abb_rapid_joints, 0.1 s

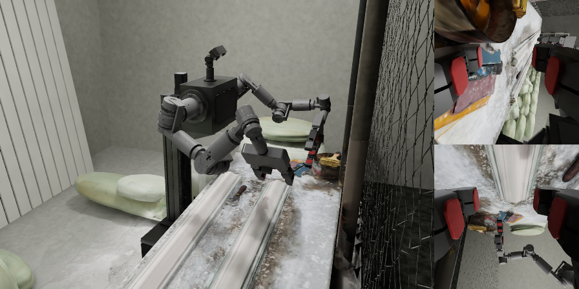R joints 163 -70 78 65 78 -119 -53, 535 -254 120, 0 71 -71, -100 0 0, 106. L joints -133 -68 103 -57 -93 93 -7, 585 176 74, 1 -93 -37, -4 -37 93, 106. Torso joints 514. Base. Head 8 52. Camera 974 -1779 853, -41 85 -34, 90 43 0
T_ROB_R: MoveAbsJ [163.1,-70.4,78.2,65.3,78.3,-118.7,-53.3], vmax, fine, tool0;
T_ROB_R: g_MoveTo 106.0;
T_ROB_L: MoveAbsJ [-133.0,-68.2,103.3,-57.0,-93.2,93.5,-7.3], vmax, fine, tool0;
T_ROB_L: g_MoveTo 106.0;
Set_torso [514.3];
Set_base [0.0,0.0,0.0];
Set_head [7.9,51.9];

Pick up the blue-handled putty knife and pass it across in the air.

T_ROB_L: MoveAbsJ [-132.5,-68.6,103.6,-58.6,-93.0,92.7,-8.3], vmax, fine, tool0;
Set_base [0.0,-0.1,0.0];
Set_head [7.9,51.8];
